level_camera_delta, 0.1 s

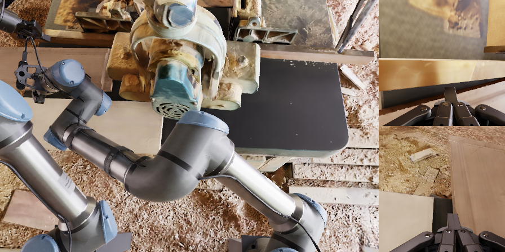R -578 829 459, -75 63 19, 4 -23 97, 0. L -570 825 673, 55 83 11, 83 -55 -4, 0. Camera 878, -3 94 35, 100 3 0

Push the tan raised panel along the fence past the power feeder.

R500487501500500500500 L500481500500500500500
